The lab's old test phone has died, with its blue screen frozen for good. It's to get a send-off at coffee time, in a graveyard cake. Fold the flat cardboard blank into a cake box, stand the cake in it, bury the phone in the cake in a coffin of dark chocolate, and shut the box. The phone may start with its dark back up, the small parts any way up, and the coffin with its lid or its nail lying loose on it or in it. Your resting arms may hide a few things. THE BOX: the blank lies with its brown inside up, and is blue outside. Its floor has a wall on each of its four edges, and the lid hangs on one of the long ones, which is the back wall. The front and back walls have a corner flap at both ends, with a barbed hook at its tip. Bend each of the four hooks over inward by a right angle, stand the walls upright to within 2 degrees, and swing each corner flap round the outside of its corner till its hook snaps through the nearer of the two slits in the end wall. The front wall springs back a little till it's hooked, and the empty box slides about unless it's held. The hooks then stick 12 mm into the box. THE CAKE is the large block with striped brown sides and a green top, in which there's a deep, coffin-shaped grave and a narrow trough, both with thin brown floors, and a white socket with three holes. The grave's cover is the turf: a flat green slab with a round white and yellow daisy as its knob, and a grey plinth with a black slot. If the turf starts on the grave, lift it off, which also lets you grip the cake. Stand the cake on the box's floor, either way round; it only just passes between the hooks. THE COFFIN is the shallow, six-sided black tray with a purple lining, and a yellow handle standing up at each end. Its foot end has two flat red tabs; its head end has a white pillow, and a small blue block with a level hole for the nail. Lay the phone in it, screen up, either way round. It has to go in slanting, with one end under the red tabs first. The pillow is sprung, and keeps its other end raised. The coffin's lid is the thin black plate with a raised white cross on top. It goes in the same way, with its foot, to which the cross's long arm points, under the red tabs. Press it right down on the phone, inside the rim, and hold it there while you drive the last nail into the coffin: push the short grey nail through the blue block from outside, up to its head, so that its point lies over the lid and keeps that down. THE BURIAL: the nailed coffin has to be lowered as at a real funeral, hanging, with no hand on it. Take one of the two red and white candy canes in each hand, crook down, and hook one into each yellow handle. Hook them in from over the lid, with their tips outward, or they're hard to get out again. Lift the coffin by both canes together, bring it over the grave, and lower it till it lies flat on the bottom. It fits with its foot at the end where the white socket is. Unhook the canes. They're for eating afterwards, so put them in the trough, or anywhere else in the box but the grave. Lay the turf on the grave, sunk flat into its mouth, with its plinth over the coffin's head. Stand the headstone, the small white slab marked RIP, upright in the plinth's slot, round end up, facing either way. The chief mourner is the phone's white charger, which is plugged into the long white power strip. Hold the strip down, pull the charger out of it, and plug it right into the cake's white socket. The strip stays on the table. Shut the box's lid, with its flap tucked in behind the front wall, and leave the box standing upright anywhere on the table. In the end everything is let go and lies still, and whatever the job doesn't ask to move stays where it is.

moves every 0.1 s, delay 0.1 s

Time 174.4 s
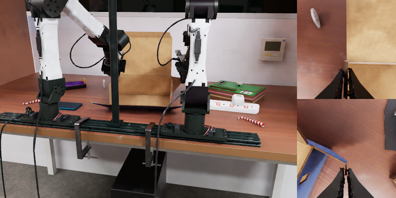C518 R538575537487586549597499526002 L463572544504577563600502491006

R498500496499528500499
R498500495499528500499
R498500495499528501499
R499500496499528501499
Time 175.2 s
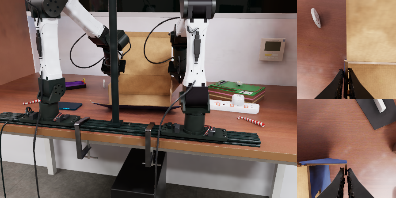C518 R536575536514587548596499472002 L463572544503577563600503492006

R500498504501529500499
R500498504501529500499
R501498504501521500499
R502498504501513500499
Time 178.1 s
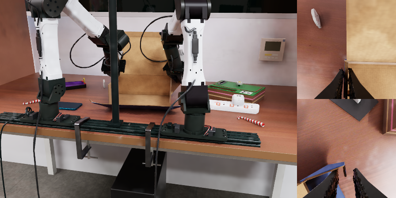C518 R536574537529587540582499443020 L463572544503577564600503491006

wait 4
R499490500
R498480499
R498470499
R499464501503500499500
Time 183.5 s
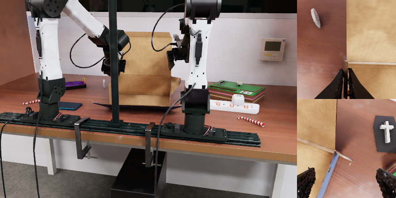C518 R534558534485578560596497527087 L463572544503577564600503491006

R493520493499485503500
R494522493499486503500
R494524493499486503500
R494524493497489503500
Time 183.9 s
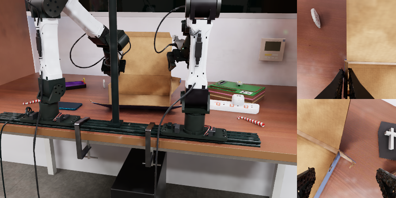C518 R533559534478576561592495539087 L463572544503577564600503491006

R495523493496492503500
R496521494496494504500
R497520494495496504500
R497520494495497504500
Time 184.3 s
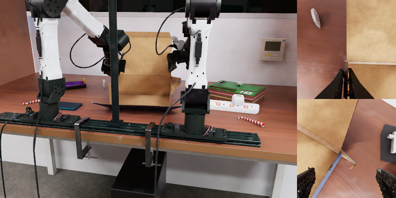C518 R533559533476576561590494543087 L463572544503577564600503491006

R496520494495497504500
R496520494495497504500
R497520494495497504500
R496520494495497504500
R496520494495498504500
R497520494495498505500
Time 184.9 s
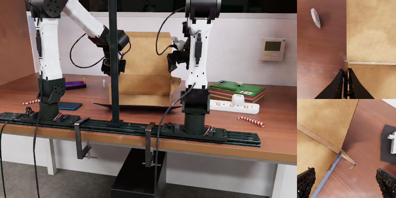C518 R533559533475576561590494544087 L463572544503577564600503491006

R497520494495498505500
R497520494495498504500
R497520494495498504500
R500500500500500500500
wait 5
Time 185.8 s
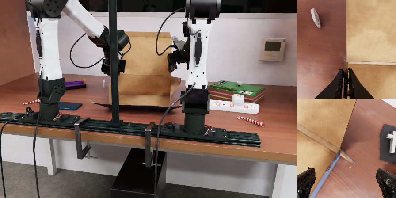C518 R533559533477576561590493543087 L463572544503577564600503491006

R497506498498498503500
R495513495497497505500
R494518494495497506500
R494524492494496507500
R496526492493497506500
R496528491493497506500
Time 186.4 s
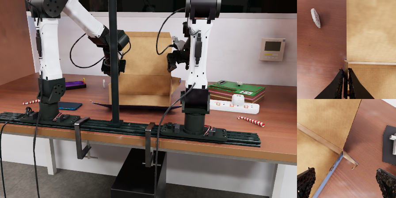C518 R532560533472575560589497545087 L463572544503577564600503491006

R496528491493497505500
R497525491493498504500
R497523492494498504500
R498520493495498503500
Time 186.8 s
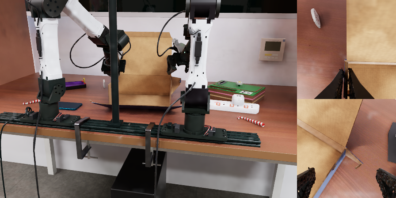C518 R531562532470576558589500546087 L463572544503577564600503491006

R500514495496499501500
R502508498498501499500
R502508498
R502509498
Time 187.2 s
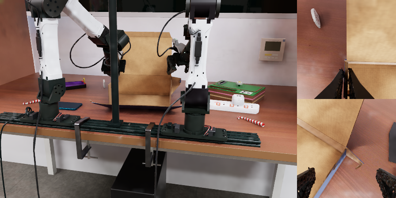C518 R531562532470576558589500546087 L463572544503577564600503491006

R501508498
R501508498
R501508498
R501508498
R500508498
R500508498
R500508498
R501508498
R501508498
R500508498
R500508498
R500508498
R500508498
R500508498
R500508497
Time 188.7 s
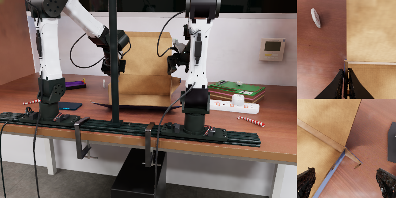C518 R532562533471576558589499546087 L463572544503577564600503491006

R500508497
R500506498
R500505499
R500505499
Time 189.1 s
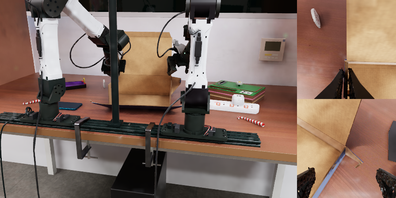C518 R532563532471576558589499546087 L463572544503577564600503491006

R501505499498500499500
R501505499
R501505499
R500505499
R500504499
R500504499
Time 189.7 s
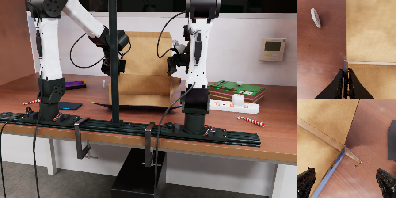C518 R532563532472577557589499545087 L463572544503577564600503491006

R500503499
R500503499
R500503499
R499503499
R499502499
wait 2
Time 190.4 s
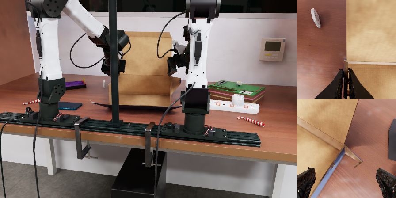C518 R532564532472577557589499545087 L463572544503577564600503491006

R498505503
R497509506
R496512509
R495511510
R495507507
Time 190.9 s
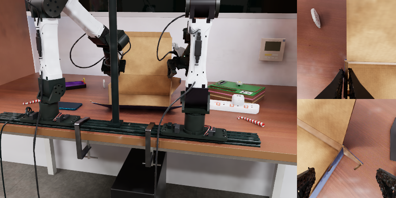C518 R532567534472578556589499546087 L463572544503577564600503491006

R496506506
R496505507
R495506508
R496504505
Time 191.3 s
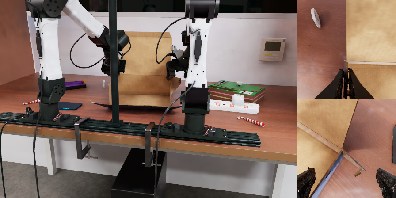C518 R531570536472578556589499546087 L463572544503577564600503491006

R496503506
R497502507
R496504508
R496503508
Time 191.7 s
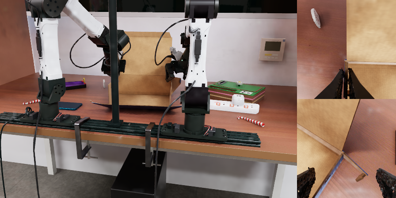C518 R530572537472578556589499546087 L463572544503577564600503491006

R497500506
R498498505
R498496505
R498496505
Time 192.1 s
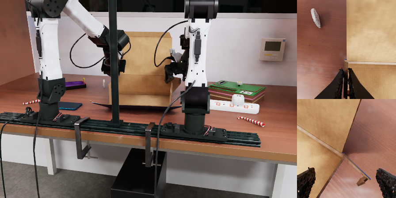C518 R530573537472578555589499546087 L463572544503577564600503491006

R498496504
R498496504
R498496505
R498496504
R498496505
R498496504
R498496504
R498496505
R498496504
R493496502
R488496499502502501500
R485497496502507501500
R485497492501512501500
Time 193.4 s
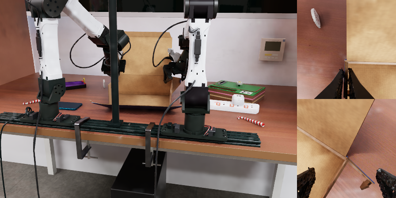C518 R528574537472578556589499546087 L463572544503577564600503491006

R487492492501516501500
R486489492502516503500
R486488494502512504500
R484488498503513505500
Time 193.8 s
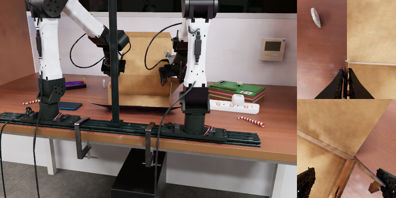C518 R526576535485580559595496531087 L462572544503577563600503491006

R482488501503513505500
R481488501503513505500
R480487502503512506500
R478487503504512507500
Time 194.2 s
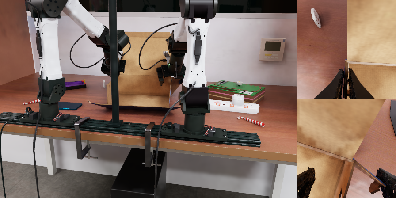C518 R525576535495580560598494517088 L462572544503577563600504491006

R477487504504511507500
R478487504504507507500
R482487505504503506500
R486487506504501505500 L503500500
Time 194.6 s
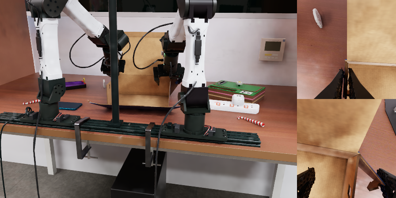C518 R522576535502579561600495504088 L462572545502577564600504492006

R487487506504499505500 L503500500
R488487506503498505500 L503500500
R488487506503498505500 L503500500
R488487506504498505500 L502500500
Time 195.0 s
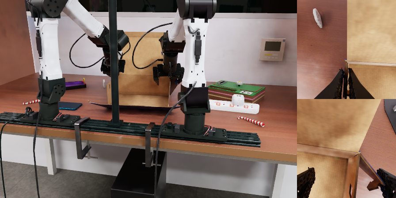C518 R522576535502579561600495503088 L462572545502577564600504492006

R488487506504498505500 L502500500
R488488506503498505500 L502500500
R488488506503498505500 L502500500
R488487506504498505500 L502500499
R488487506504498505500 L502500500
R488488506503498505500 L502500500
R493487507503501504460 L502500499
R497486508503503504460 L502500499
R500485510504505504466 L503500500
R502484512504506503484 L502500499
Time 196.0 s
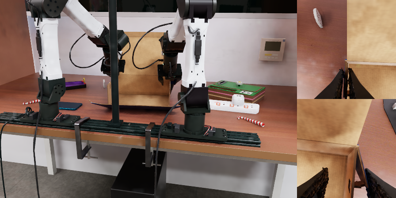C518 R523576535503580560600495502045 L462572545502577564600503493006

R504484512504506503492 L502500499
R505484513505506502500 L502500499
R505484514505506502500
R507484514505507502500
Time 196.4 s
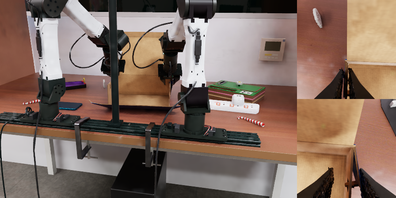C518 R523575535505580560600496498034 L462572545503577564600503493006

R507484513504506502500
R505486511504505501500
R503487511504504501500
R502488511504503501500
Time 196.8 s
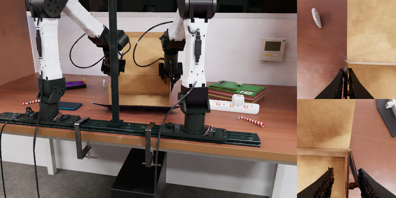C518 R525574536507580560600496495033 L462572545503577564600502492006

R502488510504503501500
R502488510504503501500
R501488510504502501500
R501488510504502501500
R501488510504502501500
R501488510504502501500
R501488510504502501500
R501489509504502502500
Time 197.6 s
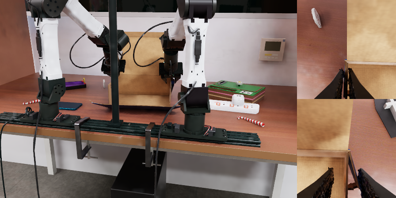C518 R525574536507579561600495494033 L462572544503577564600502492006

R501493506503502501500
R501496503
R500497502
R500497502
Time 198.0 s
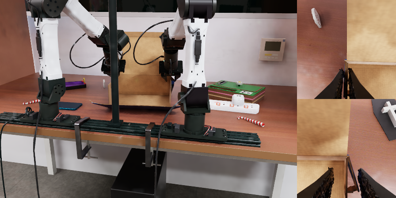C518 R525572538508578562600496493033 L462572544503577564600502492006

R500497502
R500497502
R500497502
R500497502
R500498502
R499498501
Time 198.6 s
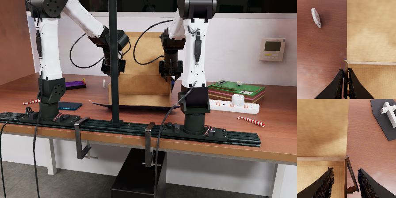C518 R525572538508578562600496492033 L462572544503577564600502492006

R499498501
R499498501
R499498501
R499498501
R499498501
R499498501
R499498501
R499498501
R499498501500499501495
R499498501500499501495
R499499500500499501494
R500501499499500500494
R500502498499500500494
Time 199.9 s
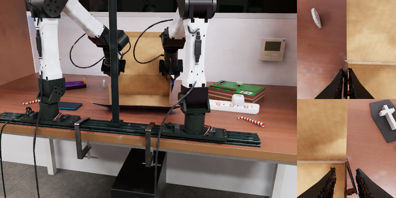C518 R525571539509577563600496491026 L462572544503577564600502492006

R499502498499499500494
R499503497499499501494
R498503497499499501494
R497503497499498501494
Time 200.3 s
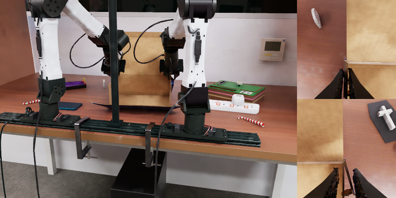C518 R526571539510577564599495490018 L462572544503577564600502492006

R497504497498498501494
R497504497498498501495
R497504497498498501495
R497504497498499501495
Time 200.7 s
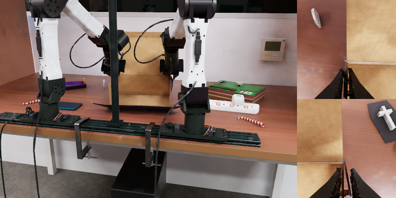C518 R526571539509577564599496491009 L462572544503577564600503492006

R498504497498499501495
R499504497499499500495
R499504497
R499504496
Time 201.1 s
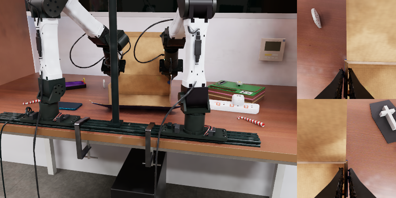C518 R525571539508577564600497491005 L462572544503577564600503492006

R500504496498499500507
R499504496
R499504496
R499504497
R499504497
R499504496
R499504496
R499504496
R499504496
R499504496
R499504497
R500503497
R500504497
R501500499499501499500 L501497506501501499500
R501496501 L502494512
R502495505499503499500 L503493518500503500500
R503494510500504500500 L506493523501505500500
R503496513500504500500 L506495527501505500500
R503499513500505500500 L506498526500505500500
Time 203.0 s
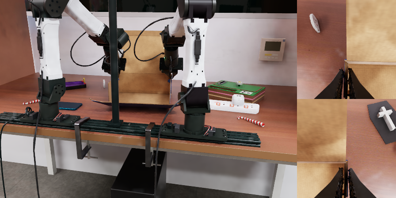C518 R526569541509578562599497488005 L463571549505577563599503488006

R502499509500503500500 L506498520501504499500
R503499509500503499500 L506498519501504499500
R503498509500503499500 L506498518501504499500
R503499510501503499500 L507498519501504499500
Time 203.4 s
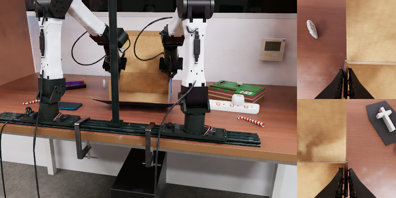C518 R526569544511578562599498485005 L464571553507578563599503485006

R503500507501503499500 L506498516501503499500
R503500506 L506500515501503499500
R503500507 L506500515501503499500
R503501508501502499500 L506501516501503499500
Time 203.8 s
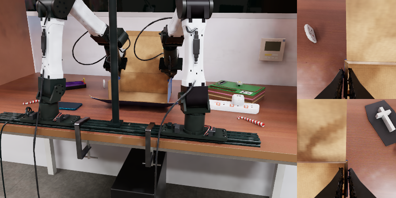C518 R527570544512578561599498483005 L464572555508578562599503483006

R502501509 L506501516502503499500
R501500508 L505501514502502499500
R501500506 L504499511
R501500504 L503499509
